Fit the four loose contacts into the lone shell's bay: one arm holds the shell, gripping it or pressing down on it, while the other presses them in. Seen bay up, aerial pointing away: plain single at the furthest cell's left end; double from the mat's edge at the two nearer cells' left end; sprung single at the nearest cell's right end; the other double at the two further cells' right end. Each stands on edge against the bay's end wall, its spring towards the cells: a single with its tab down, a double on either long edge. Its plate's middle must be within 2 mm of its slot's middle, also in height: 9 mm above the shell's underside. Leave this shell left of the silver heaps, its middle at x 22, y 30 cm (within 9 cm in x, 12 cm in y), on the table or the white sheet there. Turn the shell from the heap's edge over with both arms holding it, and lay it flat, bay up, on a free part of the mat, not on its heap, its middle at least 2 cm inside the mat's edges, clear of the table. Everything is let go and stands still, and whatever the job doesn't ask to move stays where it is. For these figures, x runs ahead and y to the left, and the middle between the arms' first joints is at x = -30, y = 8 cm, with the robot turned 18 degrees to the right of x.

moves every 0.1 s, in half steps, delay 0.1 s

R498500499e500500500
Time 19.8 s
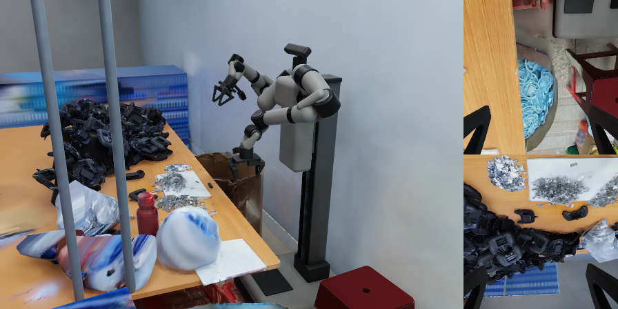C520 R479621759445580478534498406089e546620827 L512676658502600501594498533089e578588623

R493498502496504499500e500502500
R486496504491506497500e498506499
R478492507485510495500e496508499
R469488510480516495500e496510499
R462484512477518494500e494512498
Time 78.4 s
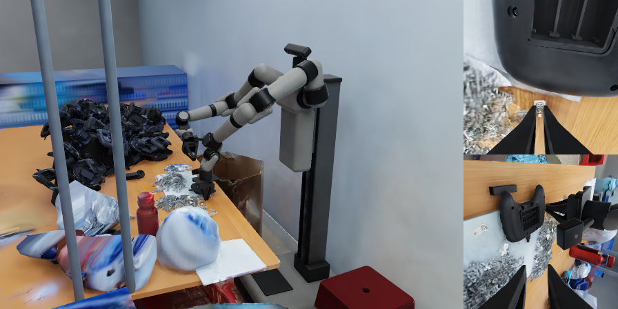C520 R454678723528555422519417448019e502627796 L470706674500600499589501546007e526593658

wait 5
R517496483 L500472500
R536492464 L502442501
R546492459 L509438499513500507500
R543496469 L515450493524500511500
R541496468 L526466486531500513500
R542494464 L531472490534502517500
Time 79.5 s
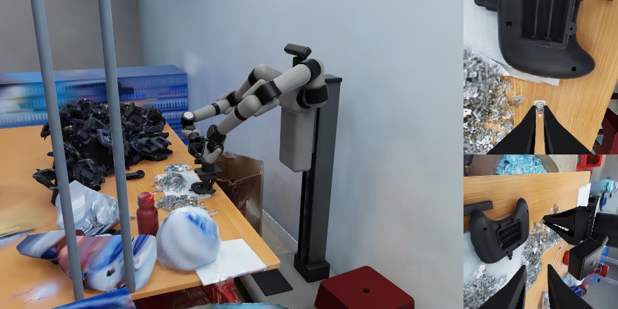C520 R464675713529555421520416449019e504624800 L472696677495599512590499544007e532585652

R542494464 L532474492534502517500
R542494464 L536478487533500514500
R542496464 L535478491533502514500
R545496463 L538478494535504515500
R545496463 L543482498536504513500e563514454
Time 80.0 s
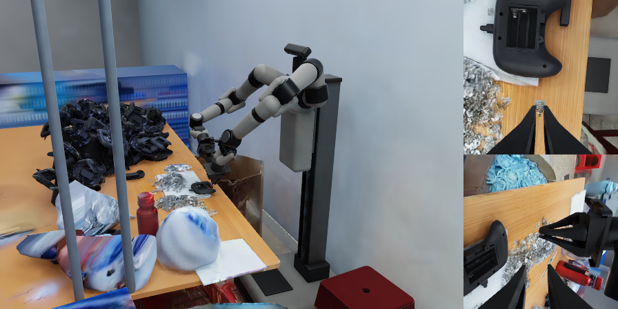C520 R475673702529555422520417449019e505623803 L478688678480588543591501540007e546581638

R545494463 L547486498534504512500e562520458
R542496464 L540482500538502513500
R540498465 L536480500536504513500
R525500477 L525490496521502507500
R517506476 L522492497519502507500
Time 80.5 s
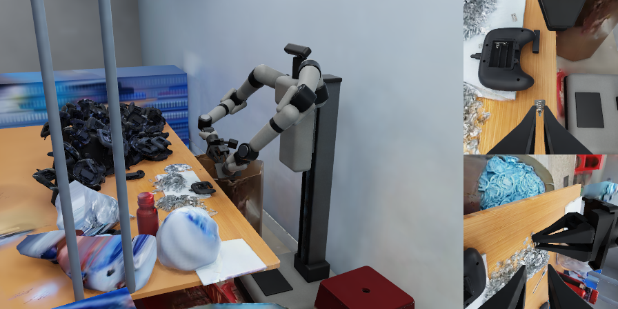C520 R486672693528556422520417448019e506624803 L487683679473568568593500536007e559585630

R516510474 L523484502522504510500
R520512473 L525490496521502507500
R512508485 L518500492509500503500
R505508487 L506502494
R505512487
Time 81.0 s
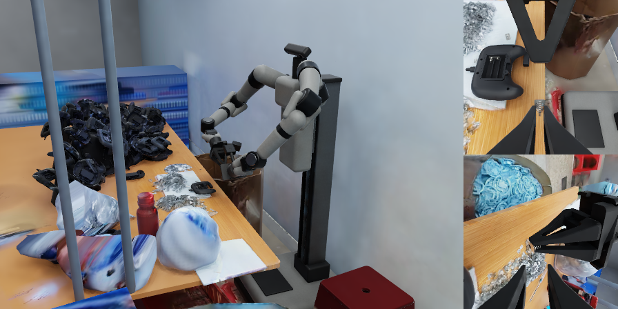C520 R489673688529555421519416449019e506627801 L491680680471556578594501535007e563588628

R507514486
R503514491
R500514494
R503512492
R503514492
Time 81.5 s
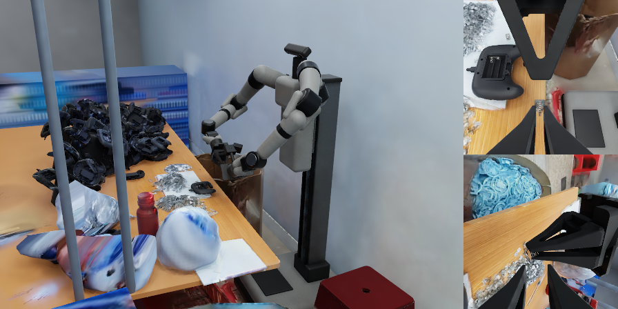C520 R490674685529554421520416449019e506629799 L491680680471556578594501535007e563588628

R503514492
R501510496
R501508498
R500506500
R500506500
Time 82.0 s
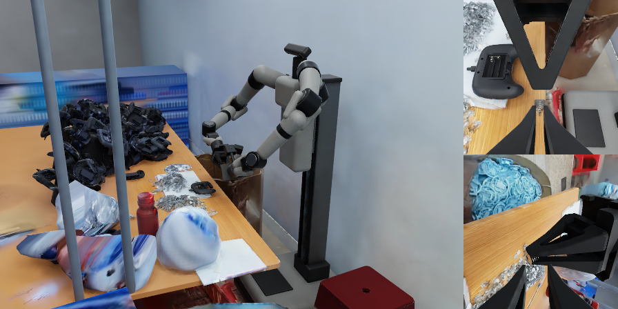C520 R491675683529554421519416449019e506630798 L491680680471556578594501535007e563588628

R499506502
R499506502
R499506502
R497504501
hold
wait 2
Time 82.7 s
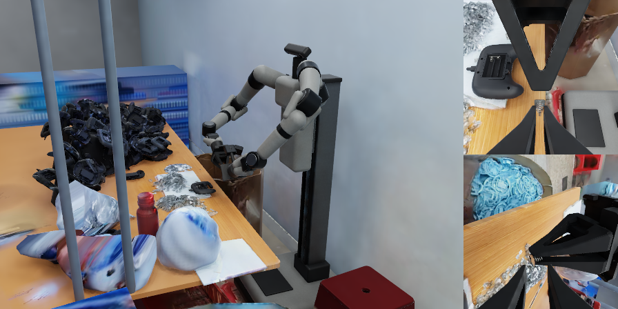C520 R491676683529555421519416449019e506630797 L491680680471556578594501535007e563588628

hold
R501506496500500500494
R503510492500500500494
R503510491
R504506489
R504506489
R503504492
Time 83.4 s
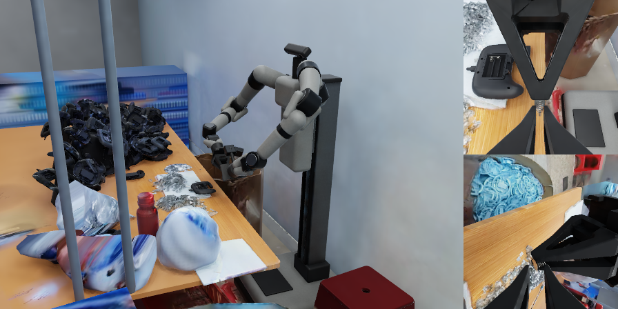C520 R491678682529555421519416449013e506632796 L491680680471556578594501535007e563588628

R505506493
R503506492
R505504493
R501502496
hold
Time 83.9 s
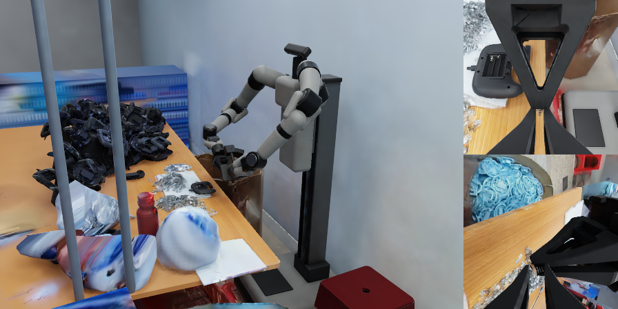C520 R492678680529555421519416449013e506633795 L491680679471556578594501535007e563588628

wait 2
R503502499500498500495
R503502499500498500495
R499502502500500500495
R499502502500500500495
R501502503500500500495
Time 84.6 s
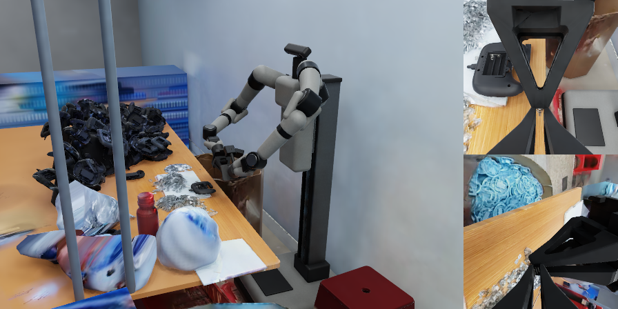C520 R492678680529555421519416449006e506633795 L491681679471556577594501535007e563589628

R501500503500500500495
R500500500500500500495
R500500500500500500506
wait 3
L499500502502500501510
L499500502502500501510
L498498499500500500507
L497498497
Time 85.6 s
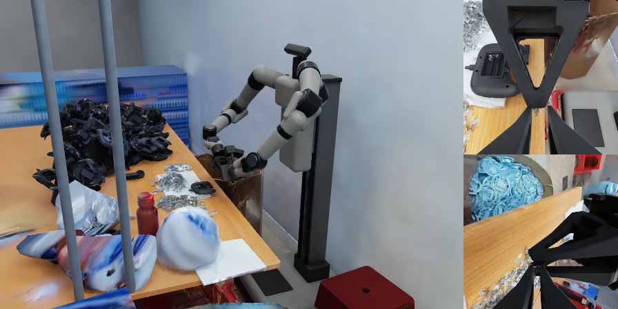C520 R491679680528555421520416449006e506633795 L492681679471556578594501535015e563589628

hold
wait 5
R494490517 L501490485
R484480533 L506480472
R466492541513502505500 L480492484500500500500
R447502536524504511500 L455508507502502501500
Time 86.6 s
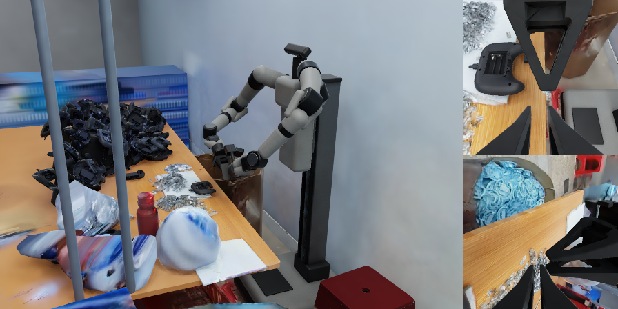C520 R491679684530557423519418447006e506631797 L491679677471556578594501534015e563588628

R440510532531504515500 L440520532503506499493
R441518534533506514500 L447532541502508494493
R463510521518504509500 L472524526501504496500
R460506518518504509500 L470520525503504499500
R448516526528504510500 L457528525
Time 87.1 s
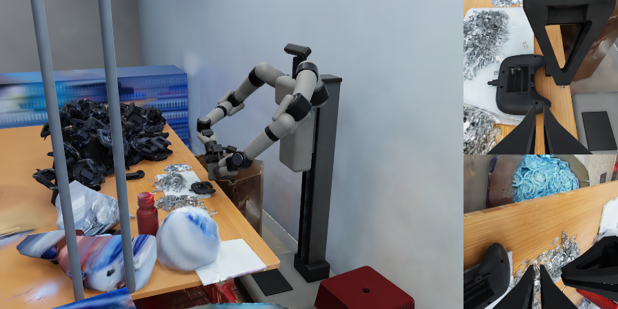C520 R481683691522575437524434429006e502624797 L478680681473555579595502531007e554594631

R456506516518504509500 L468522525
R461498509516502510500 L473522533503506497493
R460510518524504511500 L466528524501506496493
R463504514518504509500 L473524522
R469502508513502507500 L492530527
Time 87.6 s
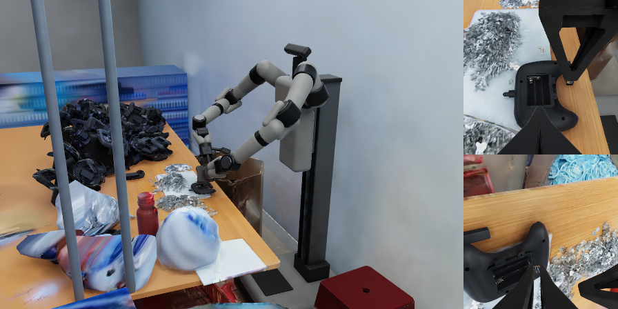C520 R472688698515588454526452416006e499620794 L467684686474554580596502529000e546601635

R473510510513502507500 L501542520
R473512510513502507500 L500542517
R482502504507502505500 L503526516
R487502502 L500520511e499520502
R489504500 L500522506
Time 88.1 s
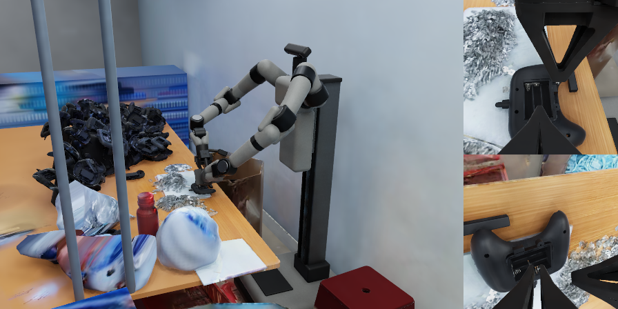C520 R468691700512592462525460412006e498619792 L465689690476554581596501527000e543606637

R489508500 L506526506
R494506500 L507526509
R496504499 L506522506
R494504498 L504520508
R494504500 L502518505
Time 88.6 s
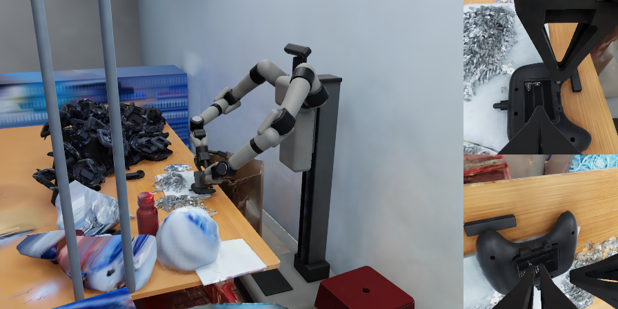C520 R467693701511592463526461411006e498620792 L465693691476554581596501527000e542609638

R494504498 L502518507
R494500498 L504516506
R492498497 L505512504
R493494495 L504510501
R492494497 L504508501
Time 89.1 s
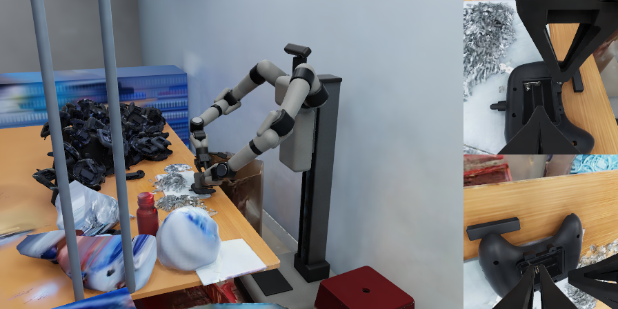C520 R467695702511592463526462411006e498621791 L464694692476554580596501528000e542610639

R493494495 L504508501
R493494495 L504506501
R494496498 L504506501
R496498499 L502504501
hold
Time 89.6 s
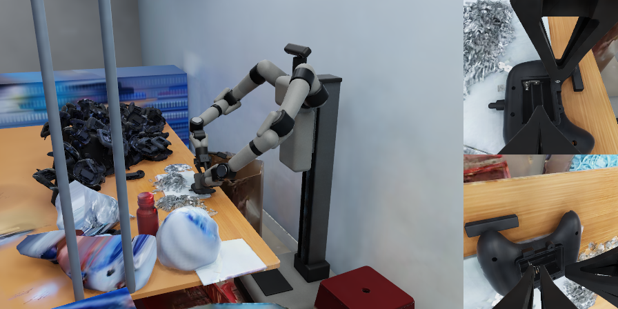C520 R467694702511592462526461412006e498621791 L465695692476555580596501528000e542610639

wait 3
L501506498
L501512498
L503514499
L499508502
L497504503
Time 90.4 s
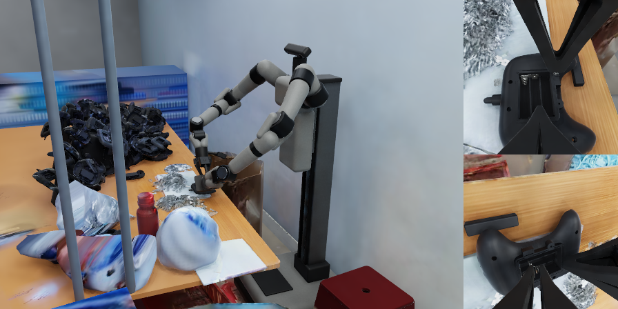C520 R467694702510592462526461412006e498621791 L465698692476555580596500528000e541612639

L497506501
L499508502
L502510501
L504508501
L504508501
